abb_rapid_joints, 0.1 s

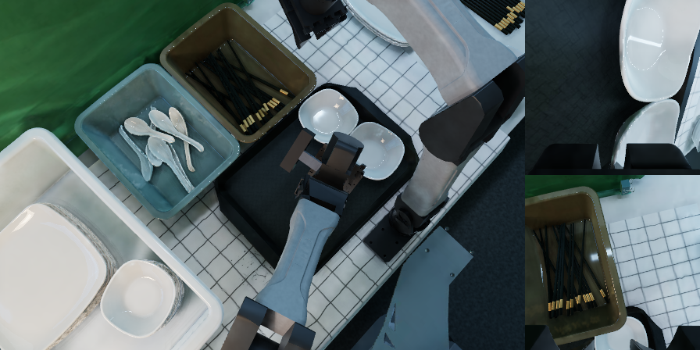R joints -8 107 115 -76 2 6, 379 -349 219, 37 -9 -93, -24 -97 -1, 39. L joints -70 140 111 -23 7 -82, 144 -298 32, 9 -62 -78, 12 -77 63, 2. Camera 149 3 778, 18 -19 -97, -70 -71 1
T_ROB_R: MoveAbsJ [-7.5,107.1,115.0,-75.8,2.0,5.9], vmax, fine, tool0;
T_ROB_R: g_MoveTo 39.0;
T_ROB_L: MoveAbsJ [-70.5,140.1,111.4,-23.0,7.1,-81.7], vmax, fine, tool0;
T_ROB_L: g_MoveTo 1.6;

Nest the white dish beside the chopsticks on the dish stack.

T_ROB_R: g_MoveTo 38.2;
T_ROB_L: MoveAbsJ [-70.0,134.0,113.0,-29.9,7.4,-81.2], vmax, fine, tool0;
T_ROB_L: g_MoveTo 0.0;
